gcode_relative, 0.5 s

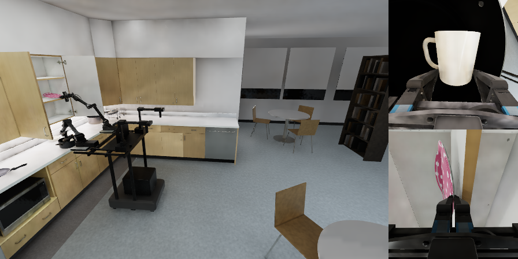R 663 -289 666, 100 1 -10, -10 -1 -100, 1. L 421 -55 51, -21 -44 -88, -72 -54 44, 76. Camera -1610 2239 1136, 10 -94 -33, -99 -11 0

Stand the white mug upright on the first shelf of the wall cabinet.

T1 G91 G1 X0.4 Y0.9 Z-0.5 A0.1 B-0.1 C0.1 S17.2
T2 G91 G1 X0.5 Y0.1 Z-0.3 A0.0 B0.1 C0.1 S32.2
